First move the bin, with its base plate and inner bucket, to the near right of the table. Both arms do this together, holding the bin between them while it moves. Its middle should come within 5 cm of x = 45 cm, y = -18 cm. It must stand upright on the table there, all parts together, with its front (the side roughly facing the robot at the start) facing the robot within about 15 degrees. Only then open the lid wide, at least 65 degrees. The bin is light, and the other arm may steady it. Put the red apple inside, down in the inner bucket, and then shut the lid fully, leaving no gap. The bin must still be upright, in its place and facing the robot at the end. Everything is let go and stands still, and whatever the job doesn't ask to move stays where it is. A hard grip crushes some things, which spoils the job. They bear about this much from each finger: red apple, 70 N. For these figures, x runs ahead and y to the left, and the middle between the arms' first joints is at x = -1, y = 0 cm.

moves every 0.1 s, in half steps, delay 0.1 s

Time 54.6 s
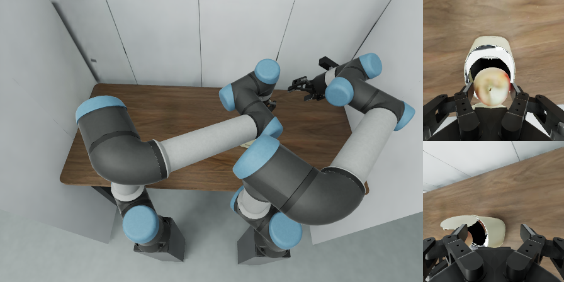C560 R585687413456584533587549493085 L544700402505597523403500522059

L504498499
hold
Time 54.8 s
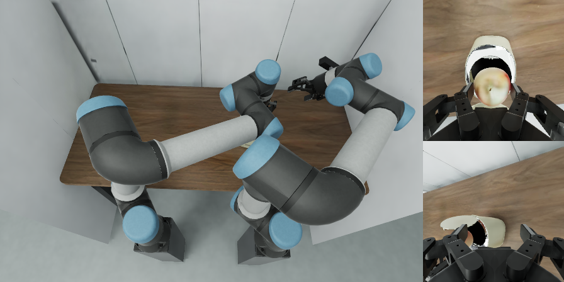C560 R585687413456584533587549493085 L545700402505597523403500522059

hold
hold
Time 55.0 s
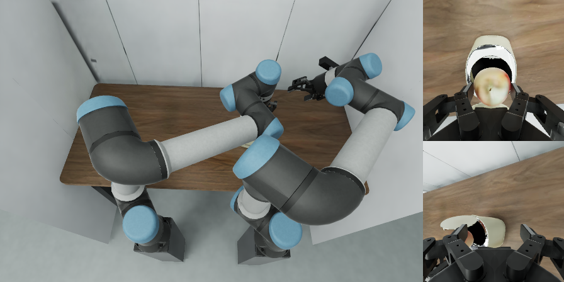C560 R585687413456584533587549493085 L545700402506597523403500523059

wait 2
L501514504
L503528505
L507560513
